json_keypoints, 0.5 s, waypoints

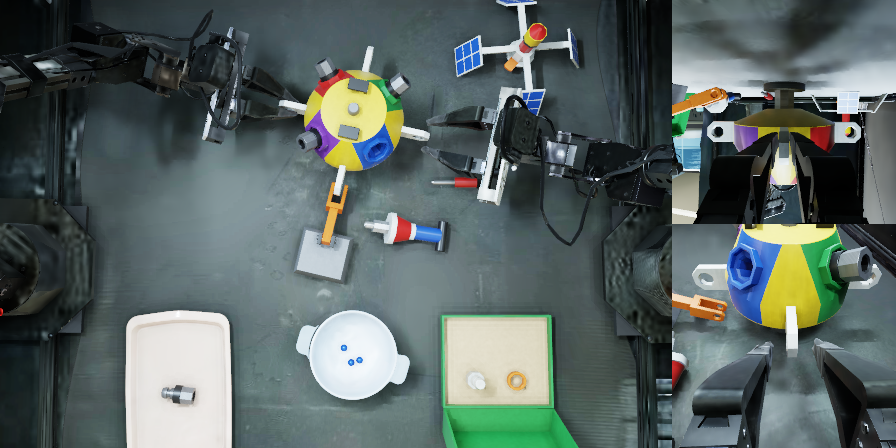R 182 -118 73, 22 93 -31, 97 -23 3, 30. L 227 78 61, -22 -93 -29, 97 -23 0, 8. Camera -2 2 907, 8 1 -100, 0 -100 -1
{"right": {"points": [155.1, -229.2, 110.1, 157.7, -112.5, 72.7, 206.3, -123.9, 74.0]}, "left": {"points": [253.1, 190.0, 96.4, 240.3, 75.1, 61.3, 213.1, 81.5, 61.4]}}

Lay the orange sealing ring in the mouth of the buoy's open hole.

{"right": {"points": [78.6, -236.6, 183.4, 81.6, -124.0, 135.1, 125.6, -142.7, 120.3]}, "left": {"points": [253.1, 189.9, 96.6, 236.5, 76.0, 61.3, 217.0, 80.6, 61.3]}}
